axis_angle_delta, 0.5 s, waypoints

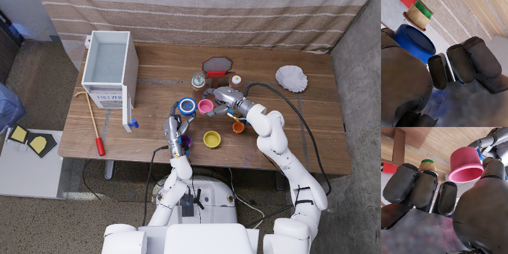R 514 -23 301, -3 49 -87, -100 -7 0, 60, tips -56 -130 234, -57 -202 235, -22 -142 136, 2 -144 130, 17 -149 127. L 545 59 211, 77 -62 -16, 63 78 -1, 64, tips -79 133 216, -81 211 217, -40 149 120, -16 154 117, 1 158 112. Camera 50 49 1221, 38 0 -93, 2 -100 1

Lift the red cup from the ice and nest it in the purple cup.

right position: -3.8 1.2 -5.6; rotation: 0.11 0.00 -0.99 6.2; gripper: 4.2; thumb: 0.0 0.1 0.0; index: 0.0 0.0 0.0; middle: 0.0 0.0 0.0; little: 0.0 0.0 0.0
left position: 0.1 4.9 0.1; rotation: 0.05 -0.01 -1.00 4.9; gripper: 4.7; index: 0.0 0.0 0.0; little: 0.0 0.0 0.0
